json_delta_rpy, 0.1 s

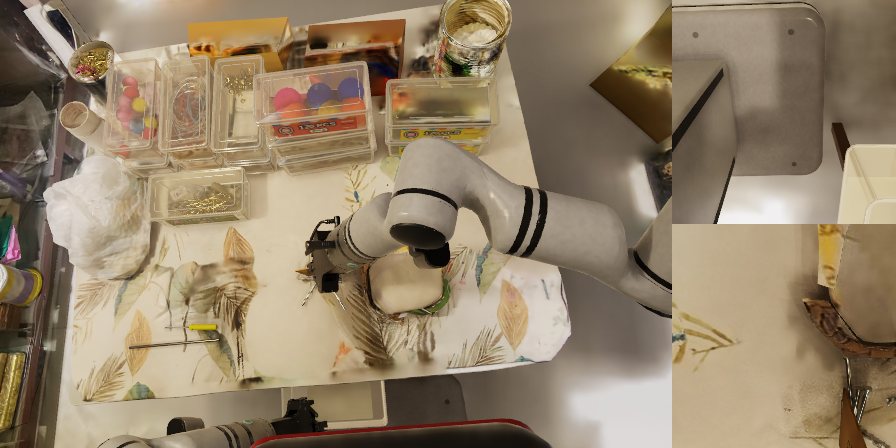R 285 73 66, 3 44 -90, -100 0 -3, 1. L 54 97 -18, -3 -44 -90, 100 -2 -3, 2. Camera 156 -19 715, 28 8 -96, -9 -99 -11

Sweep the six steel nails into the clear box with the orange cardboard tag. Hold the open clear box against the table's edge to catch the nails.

{"right": {"position": {"x": -8.6, "y": 0.4, "z": -0.2}, "rotation": {"roll": 0.3, "pitch": 0.3, "yaw": -0.2}, "grip": 0.00}, "left": {"grip": 0.00}}
